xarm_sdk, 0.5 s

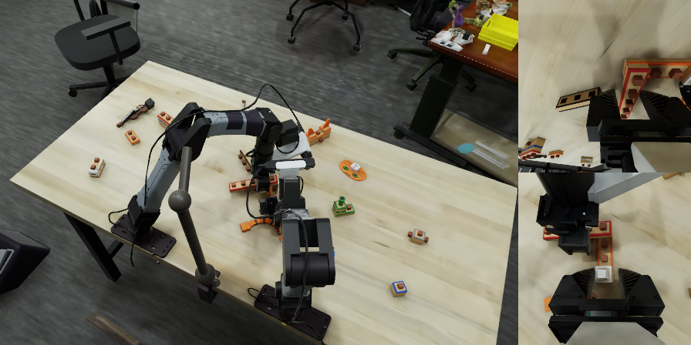R 285 -66 31, 57 43 -70, 58 -81 -3, 50. L 331 29 21, -7 8 -99, -82 -57 2, 51. Camera -382 -345 1064, 56 29 -78, 47 -88 0
right.set_servo_cartesian([285.3, -66.1, 31.0, -177.8, -45.5, 34.0])
right.set_gripper_position(459)
left.set_servo_cartesian([331.3, 28.7, 21.3, 179.1, 6.0, -55.1])
left.set_gripper_position(464)

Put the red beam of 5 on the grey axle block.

right.set_gripper_position(462)
left.set_servo_cartesian([317.2, 67.5, 85.0, 183.6, 3.7, -50.0])
left.set_gripper_position(462)
